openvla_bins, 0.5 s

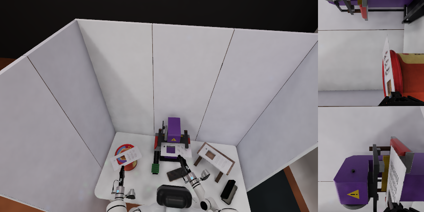R 145 363 1118, -43 -66 62, -2 69 72, 2. L -268 454 1152, -4 -73 68, -1 68 73, 2. Camera 1319, 1 -68 -73

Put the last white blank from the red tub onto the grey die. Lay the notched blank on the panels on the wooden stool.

136 130 126 129 132 132 0 129 123 123 128 128 128 0
